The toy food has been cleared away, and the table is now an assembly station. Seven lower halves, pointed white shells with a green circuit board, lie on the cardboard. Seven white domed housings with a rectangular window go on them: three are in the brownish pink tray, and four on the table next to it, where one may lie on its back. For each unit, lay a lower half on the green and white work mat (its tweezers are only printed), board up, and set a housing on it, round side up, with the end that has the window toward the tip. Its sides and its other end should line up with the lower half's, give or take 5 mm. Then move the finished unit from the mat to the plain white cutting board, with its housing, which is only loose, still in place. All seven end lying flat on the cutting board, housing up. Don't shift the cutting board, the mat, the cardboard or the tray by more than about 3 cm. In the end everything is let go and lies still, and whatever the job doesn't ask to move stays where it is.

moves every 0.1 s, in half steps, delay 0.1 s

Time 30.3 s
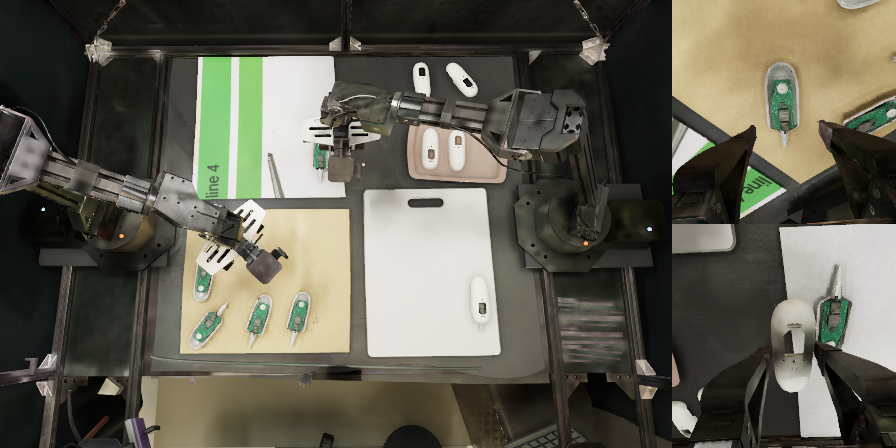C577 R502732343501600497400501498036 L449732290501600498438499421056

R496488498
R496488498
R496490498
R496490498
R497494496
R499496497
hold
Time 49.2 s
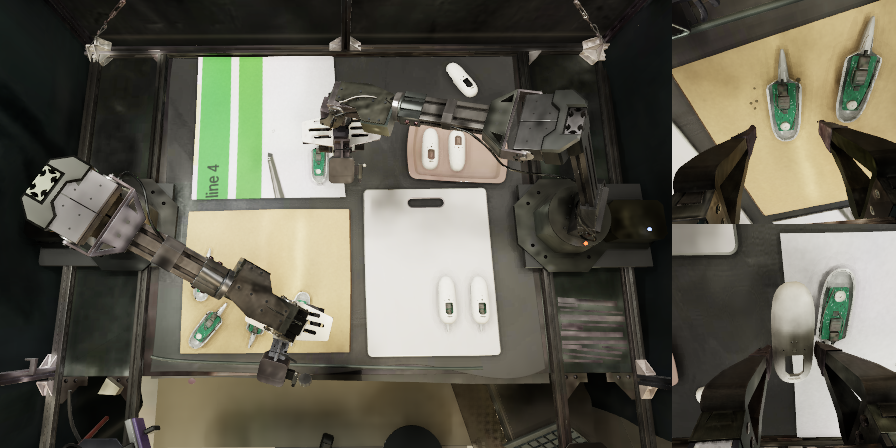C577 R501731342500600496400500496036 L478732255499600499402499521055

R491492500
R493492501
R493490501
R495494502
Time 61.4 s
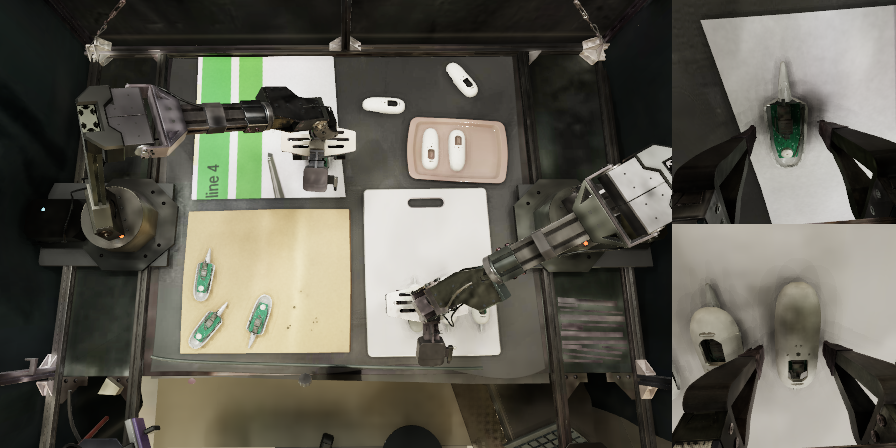C577 R542741261501600496400501497051 L489742343498600498400498499056

R488440496 L479438475
R491468513 L448466440502502496500
R493478530 L423484408501506498500
R501484578 L406488388501508498500
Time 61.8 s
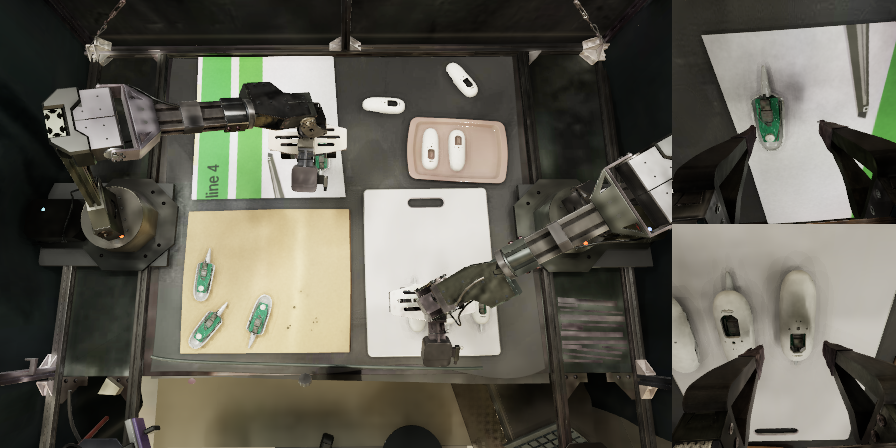C577 R542733262501600496400501497051 L482733337499600499400499499056

R510490617501502503500 L399492384501508498500
R512492641 L393496383500508500500
R515494649502504501500 L393498383500508500500
R518496651 L391500382500508500500
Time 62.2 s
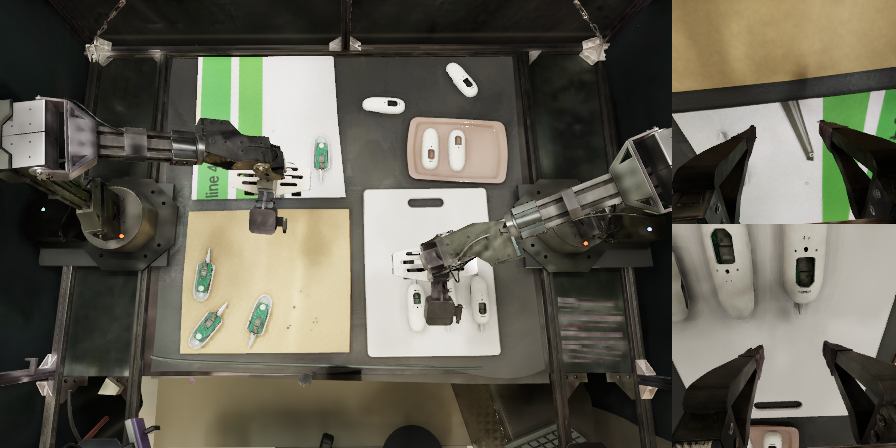C577 R544732282500600496400500497051 L465732317499600499400499503056

R520498652502504501500 L390502384500508500500
R522498653 L388504383500508500500
R522498653503504499500 L389504385499508502500
R522498653 L392504389499510502500
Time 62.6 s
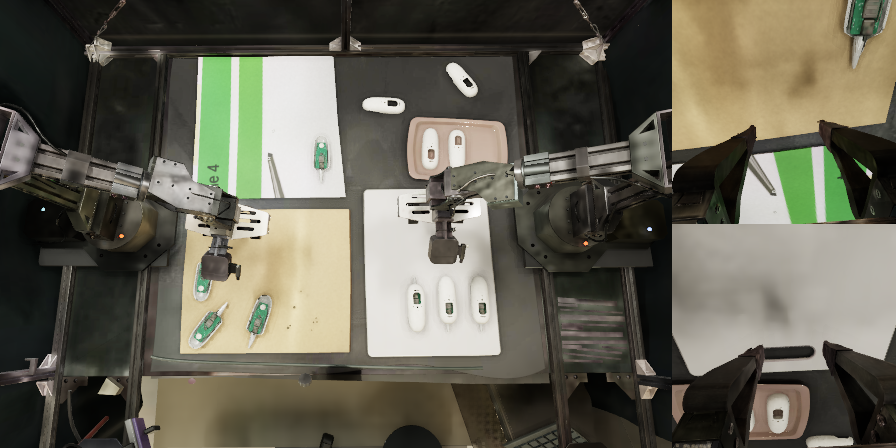C577 R547732309500600496400499499051 L446731296500600498400500506056

R523498651503504499500 L393506394501508503500
R520500647 L416508420501506503500
R515500645 L439508444501506503500
R508500611502504501500 L468508476
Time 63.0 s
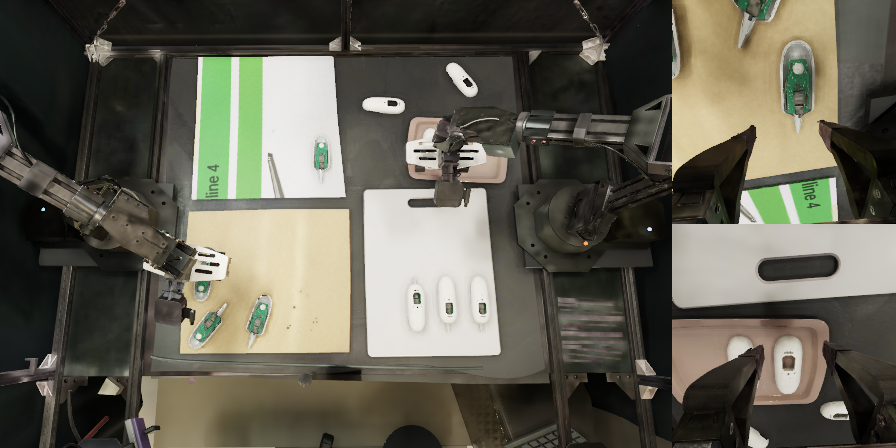C577 R552732335500600497400500501051 L431731278500600498401500511056

R504502582 L482508490
R498500542 L491506500
R495496522 L493506501
R494496511 L493506501
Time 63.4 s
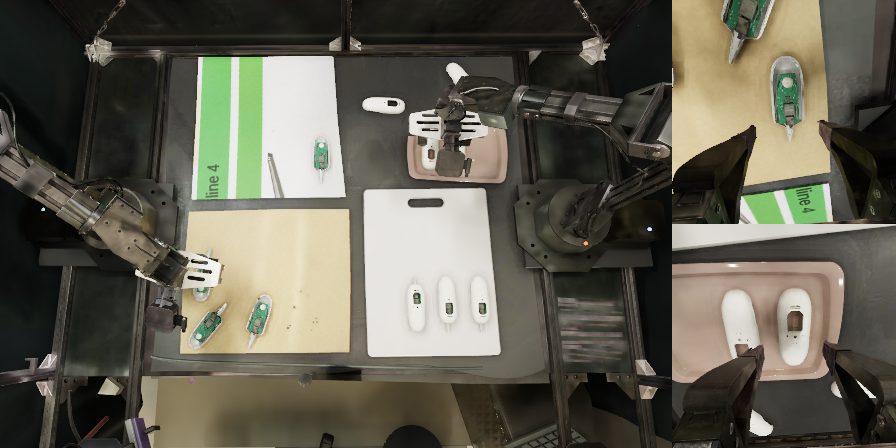C577 R553733346500600497400500503051 L428731276500600498401500512056

R493496508 L493506501
R493496508 L495506502
R493496508 L497504501
R496498507
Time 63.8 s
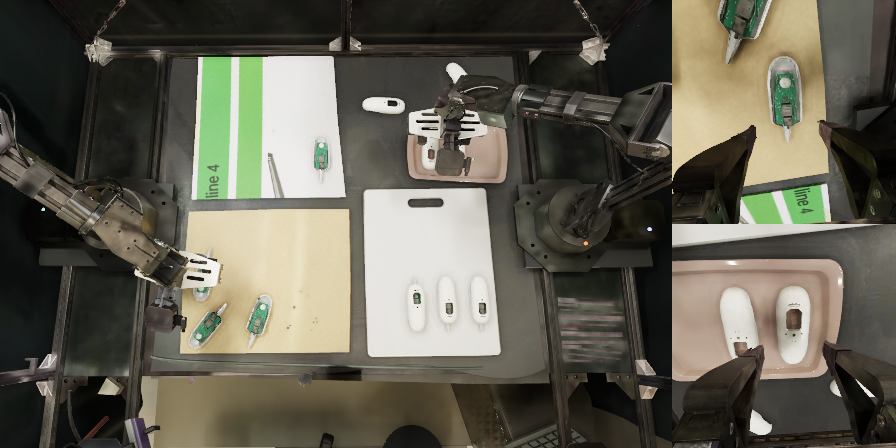C577 R553733347500600497400500503051 L428732276499600498401500511056

R497496505
hold
hold
hold
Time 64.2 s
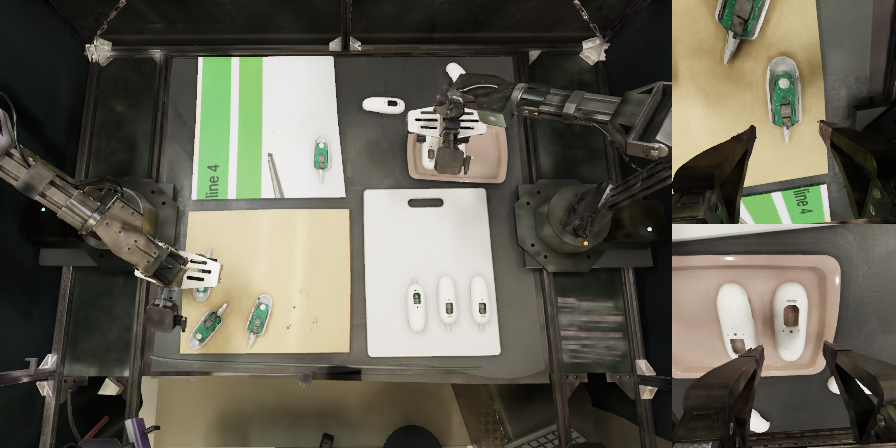C577 R552733348499600497400499502051 L428732276499600498401499511056

hold
R498522499500500500505
R496546498500502500505
R499538497
R506524494
R507512490
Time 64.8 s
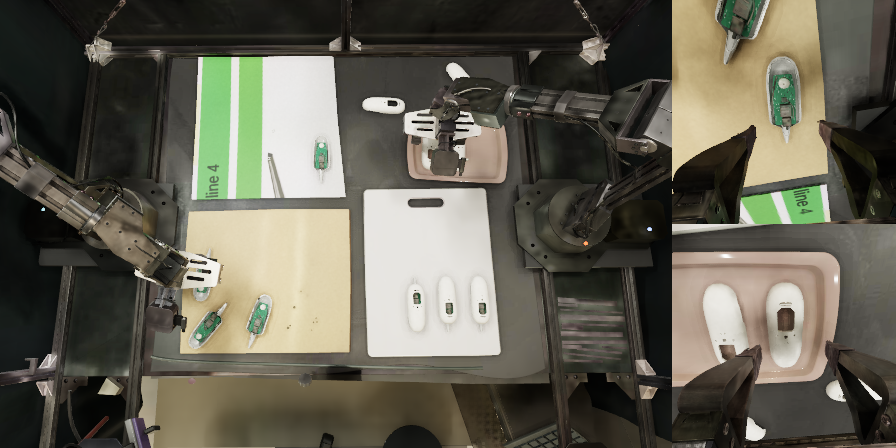C577 R551737349498600498400498502055 L428732276499600498401499511056

R509508491
R509508491
R507508490
R506522494
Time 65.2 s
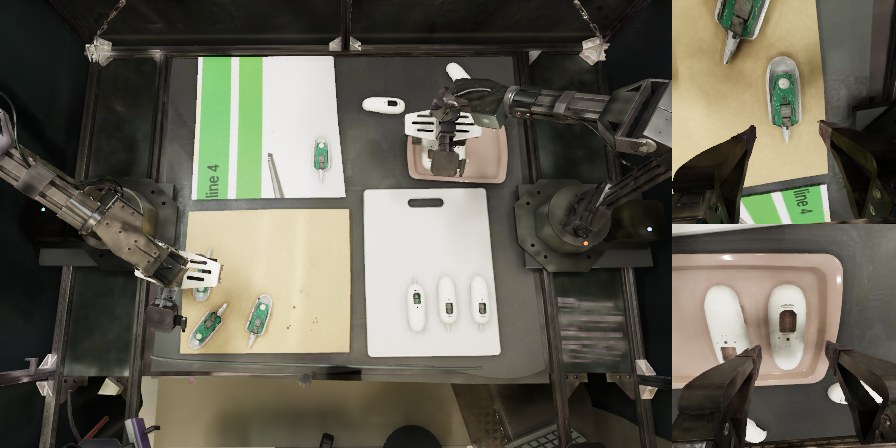C577 R552737348499600498400499502055 L428732276499600498401499511056

R504536497
R501536498
R501530498
R501516498
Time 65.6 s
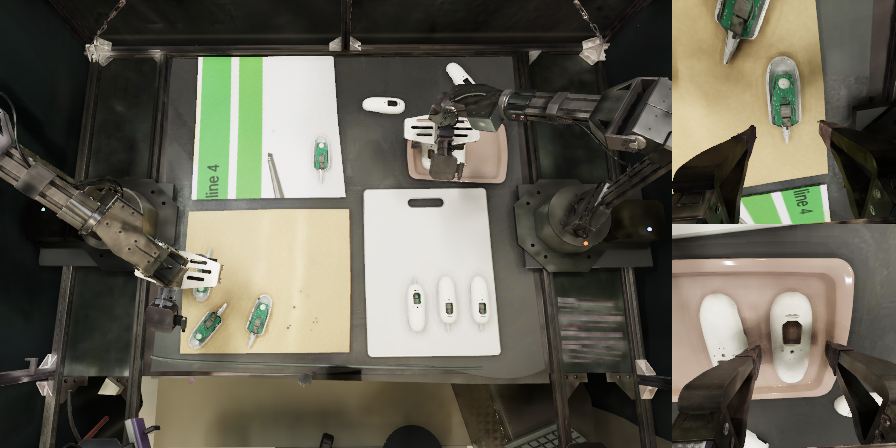C577 R552743348499600498400499503055 L428732276499600498401499511056

R504508497
hold
hold
hold
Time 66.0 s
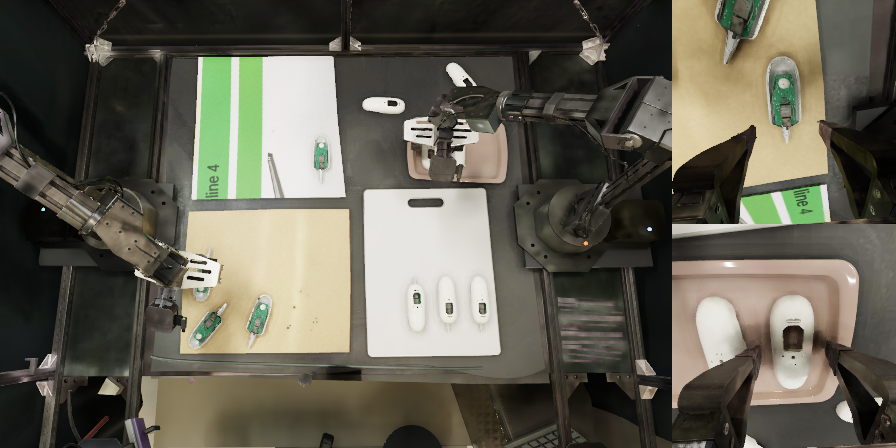C577 R552744348499600498400499503055 L428732276499600498401499511056

R501502498500500500475
R501500498500500500475
R500500500500500500486
R501500498500500500495
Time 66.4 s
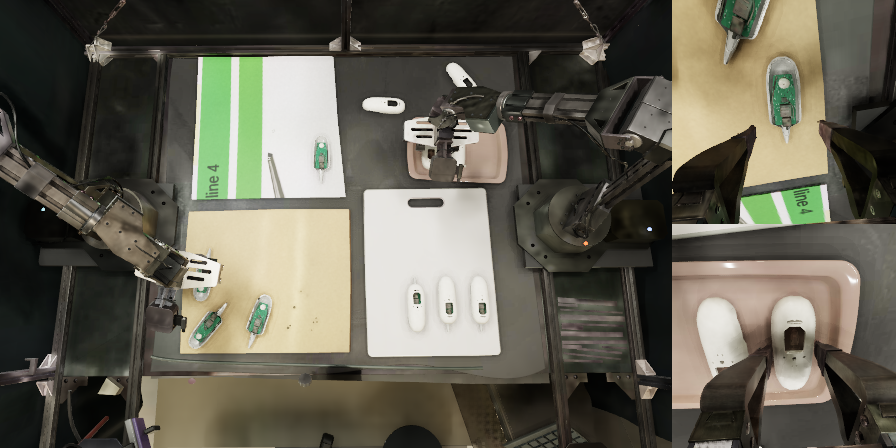C577 R552744348499600498400499503036 L428732276499600498401499511056

R498500499500500500495
R500500500500500500495
R498456499500500500505
R498412499
R474414502
R452440501
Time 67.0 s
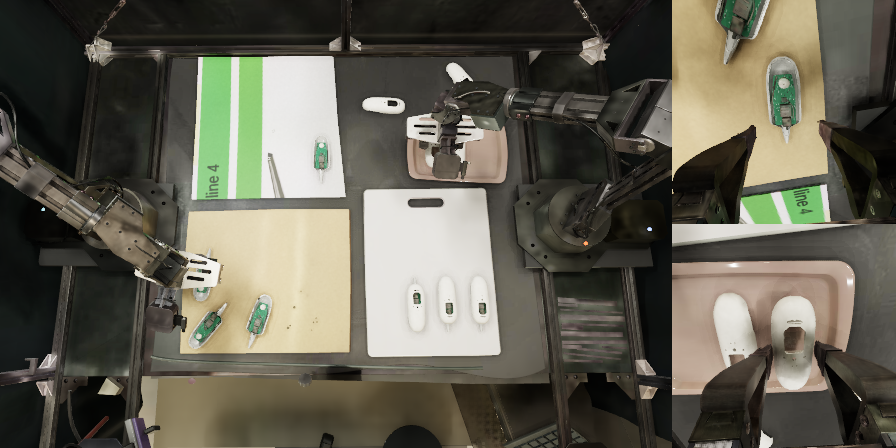C577 R553737347501600496400501503036 L428732276499600498401499511056

R407468495503496504500
R369480490501494503500
R343484488501492503500
R332484486501492503500
